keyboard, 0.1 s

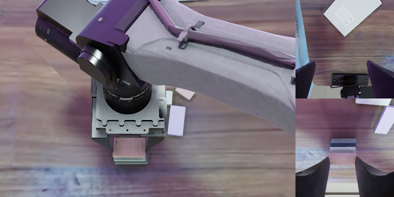R -16 659 177, 0 100 -1, 100 0 0, 42. L -385 401 277, -1 89 45, 100 0 3, 87. Camera 708, 1 94 34, 100 -1 0

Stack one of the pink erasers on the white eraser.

R> f2 x10
